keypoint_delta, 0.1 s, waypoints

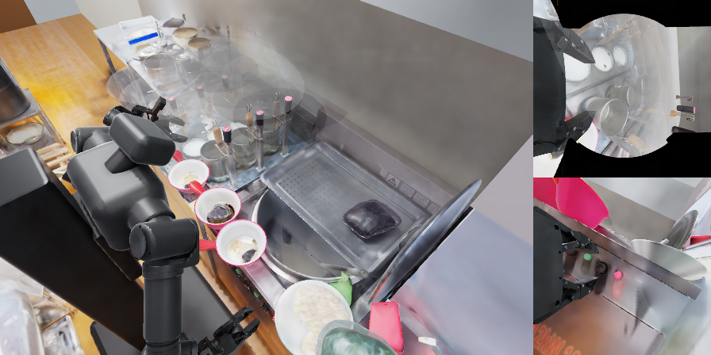R -41 1166 335, 77 0 64, 32 87 -38, 60. L -367 934 1092, 79 57 23, 27 1 -96, 108. Camera 1078, 0 76 66, 100 0 0

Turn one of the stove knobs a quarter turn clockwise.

R506501505500499500501499500
